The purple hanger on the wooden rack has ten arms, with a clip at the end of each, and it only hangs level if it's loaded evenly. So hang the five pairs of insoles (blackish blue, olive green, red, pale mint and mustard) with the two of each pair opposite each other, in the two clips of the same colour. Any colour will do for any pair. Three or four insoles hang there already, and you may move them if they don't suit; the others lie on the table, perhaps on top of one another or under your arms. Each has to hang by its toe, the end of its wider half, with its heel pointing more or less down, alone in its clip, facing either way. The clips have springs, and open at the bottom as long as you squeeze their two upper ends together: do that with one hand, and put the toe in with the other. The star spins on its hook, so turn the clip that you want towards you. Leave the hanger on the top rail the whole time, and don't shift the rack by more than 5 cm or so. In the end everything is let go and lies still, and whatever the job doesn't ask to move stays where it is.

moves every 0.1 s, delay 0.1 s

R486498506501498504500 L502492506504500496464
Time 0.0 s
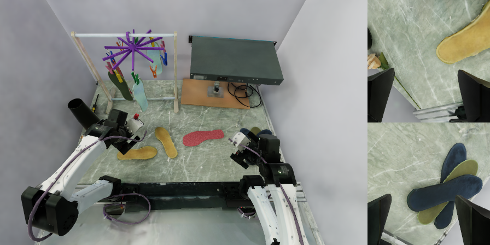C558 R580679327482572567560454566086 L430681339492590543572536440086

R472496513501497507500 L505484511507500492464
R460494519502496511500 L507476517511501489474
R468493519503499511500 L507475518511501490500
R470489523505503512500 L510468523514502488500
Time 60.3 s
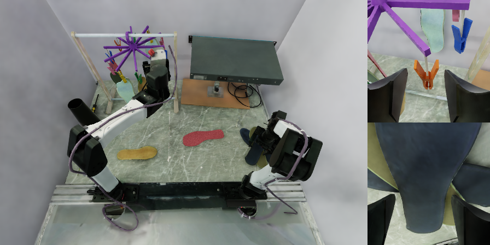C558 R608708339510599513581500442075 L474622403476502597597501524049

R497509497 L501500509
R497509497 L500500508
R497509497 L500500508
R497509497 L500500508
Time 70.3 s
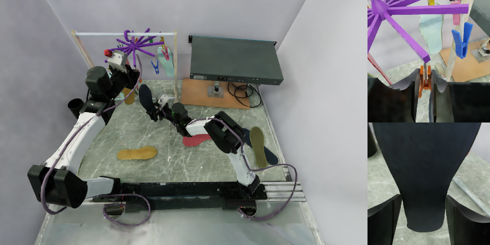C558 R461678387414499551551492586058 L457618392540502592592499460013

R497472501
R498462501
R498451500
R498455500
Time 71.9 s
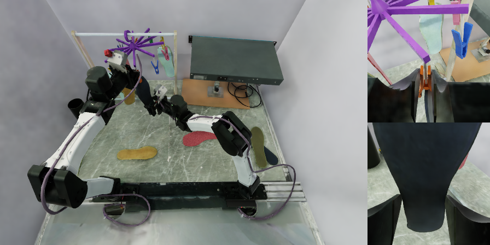C558 R460666388414500551551492586058 L457618392540503592592499460013

R500501500500500501516 L500500500500501500537
R500501500500500501516 L500500500500501500537
R500501500500500501515 L501500500500501500532
hold
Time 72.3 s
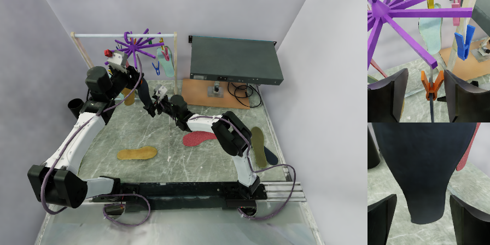C558 R460666388414499551551492586072 L457618392540503592592499460048

hold
R500502500
R500503500
R500504500
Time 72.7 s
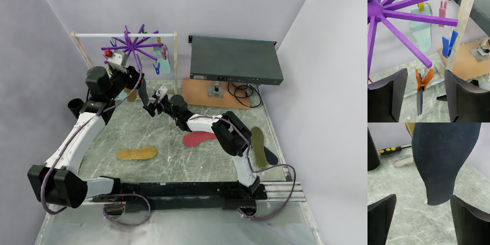C558 R460665388414498551551492586073 L457618392540503592592499460049

R500504500
R500504500 L493500487
R500504500 L487500473
R500504500 L482500463
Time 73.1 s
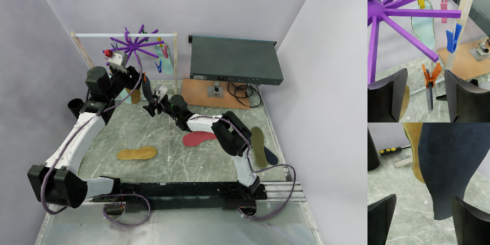C558 R460665388414498551551492586073 L457619391541503591591499459049

R500504500 L493502462501493500500
R500504500 L507507467501487500500
R510506489 L518517484498483500500
R521508478 L519520500497480500500
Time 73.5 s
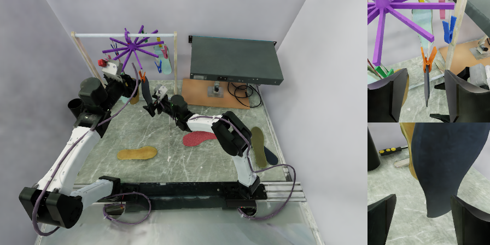C558 R460665388414498551551492586073 L457618380538500593593500462049

R530509469 L510515512498476500500
R524498476 L499510512499478500500
R524487479503499500500 L498505511500478500500
R526488478503498498500 L502496509502478499500
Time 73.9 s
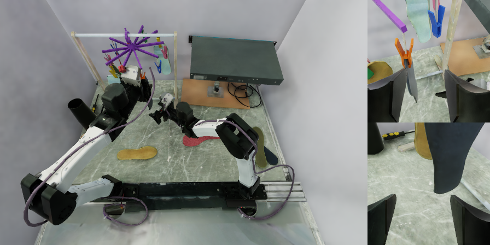C558 R468671381414503551551493586073 L465624381525504597597501474049

R533498473501497494500 L508492510503478498500
R534504477500495487500 L516487513503475498500
R534510484499493481500 L516481515504471498500
R535518490497491475500 L517478517504468497500
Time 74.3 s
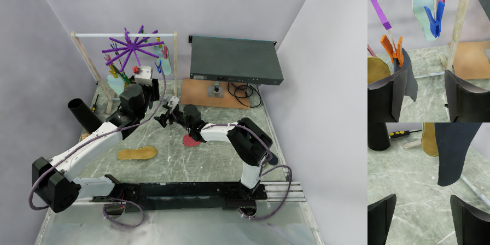C558 R475667374413504549548490587073 L472626384510506599599503490049

R536528489494490471500 L516480517504467497500
R535535486493489468500 L503485510503474498500
R533535485492488468500 L492488503502481498500
R532528484493487469500 L485489496502488498500
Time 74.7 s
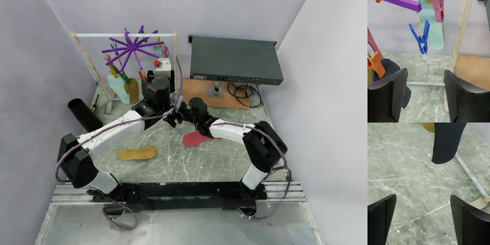C558 R486670373413525543540483590073 L482624390487503599599503512049

R534524485493487470500 L487486496502492498500
R536523484493487470500 L492487496502495498500
R538523482493487469500 L494488497502496498500
R539524481492487469500 L495490497502497498500
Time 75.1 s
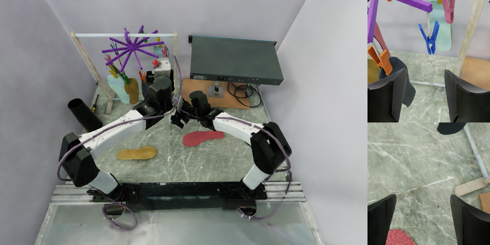C558 R495674371420549535527478594073 L479623390481502598598502519049

R540524480492487469500 L497494497
R541525480492487469500 L498497498
R543528481491488468500 L499497498
R545532482490488467500 L500497499
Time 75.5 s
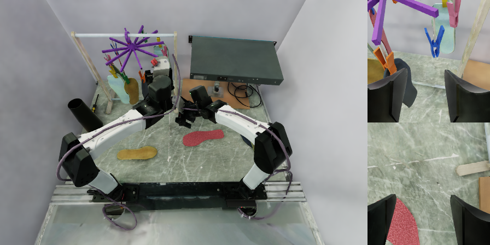C558 R503675369430567526512476596073 L478622390478502597597501522049

R546535482489489467500 L500497499
R547535482489489466500 L500497499
R548532481489489467500 L500498499
R547529482490489467500
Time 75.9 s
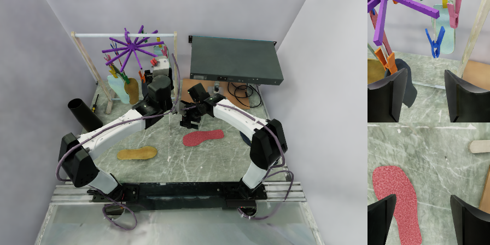C558 R513680367448584517498479598073 L478621390478501597597501522049

R547528482490489467500
R546530482490489467500
R542531482489489469500
R536527483490491474500
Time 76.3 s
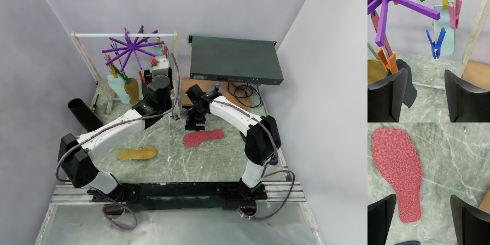C558 R523685365470595510486485598073 L478621389478501597597500522049

R530524485491492478500
R524520486492493482500
R520519487493494485500
R517520486492494486500
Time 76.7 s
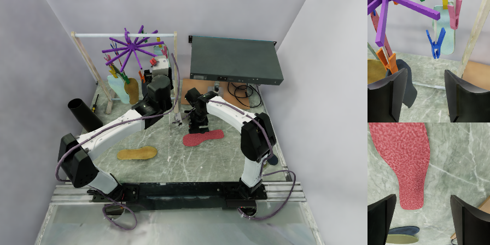C558 R530690365486599507480490597073 L478621389478501597597500522049

R516519485492494487500
R515520483491494487500
R516521482491495487500
R516521481490495487500
